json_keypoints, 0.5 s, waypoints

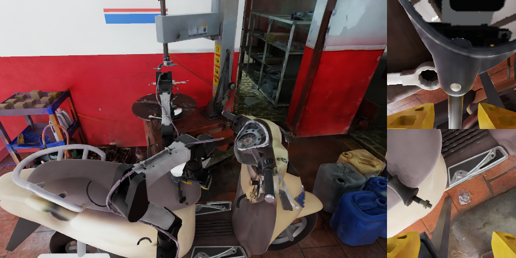R 130 -167 161, 12 23 -97, 89 -46 0, 52. L -5 619 25, 0 -2 -100, 88 -48 1, 31. Camera 57 -787 817, 8 84 -53, 100 -9 0
{"right": {"points": [116.1, -194.8, 276.6, 97.8, -150.5, 160.8, 162.1, -183.7, 160.5]}, "left": {"points": [-5.0, 620.6, 145.3, 17.3, 606.4, 25.4, -27.7, 631.1, 25.1]}}

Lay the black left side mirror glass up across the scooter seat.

{"right": {"points": [116.6, -194.6, 276.8, 98.7, -150.6, 160.8, 163.1, -184.4, 160.8]}, "left": {"points": [-4.4, 620.8, 145.3, 4.0, 614.1, 25.4, -13.5, 623.8, 25.3]}}
